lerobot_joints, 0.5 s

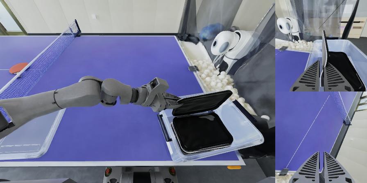R joints 82 -41 -108 -88 21 -12 63, 692 -83 579, 61 28 -74, 60 45 66, 13. L joints 12 55 65 -138 -54 32 -5, 359 -181 220, 18 -89 -42, -98 -19 -1, 12. Base. Head 0 49. Camera 50 25 650, 66 -1 -75, -1 -100 0
{"right_j1.pos": 82.4, "right_j2.pos": -41.4, "right_j3.pos": -107.5, "right_j4.pos": -88.0, "right_j5.pos": 21.3, "right_j6.pos": -11.9, "right_j7.pos": 62.6, "right_grip.pos": 11, "left_j1.pos": 11.7, "left_j2.pos": 54.9, "left_j3.pos": 65.1, "left_j4.pos": -138.1, "left_j5.pos": -54.2, "left_j6.pos": 31.7, "left_j7.pos": -5.1, "left_grip.pos": 10, "forward.pos": 0.0, "left.pos": 0.0, "turn_left.pos": 0.0, "pan.pos": -0.1, "tilt.pos": 48.5}

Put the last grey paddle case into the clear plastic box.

{"right_j1.pos": 82.4, "right_j2.pos": -41.4, "right_j3.pos": -107.5, "right_j4.pos": -88.0, "right_j5.pos": 21.3, "right_j6.pos": -11.9, "right_j7.pos": 62.6, "right_grip.pos": 11, "left_j1.pos": 11.7, "left_j2.pos": 54.8, "left_j3.pos": 65.1, "left_j4.pos": -137.8, "left_j5.pos": -54.4, "left_j6.pos": 31.7, "left_j7.pos": -5.3, "left_grip.pos": 20, "forward.pos": -0.2, "left.pos": -0.1, "turn_left.pos": 0.0, "pan.pos": -0.1, "tilt.pos": 48.5}
